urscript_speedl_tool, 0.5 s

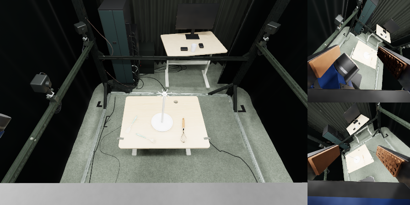R 510 218 307, -4 63 77, 83 45 -33, 75. L -483 281 259, 6 66 75, 86 -42 29, 75. Base. Camera 1226, 0 77 64, 100 1 0

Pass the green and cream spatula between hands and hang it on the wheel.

speedl(in_tool([0.000, 0.000, 0.000, 0.00, 0.00, 0.00]), a=5) # right
rq_move(0) # right
speedl(in_tool([0.000, 0.000, 0.000, 0.00, 0.00, 0.00]), a=5) # left
rq_move(0) # left
set_base([0.050, -0.004, 0.001])
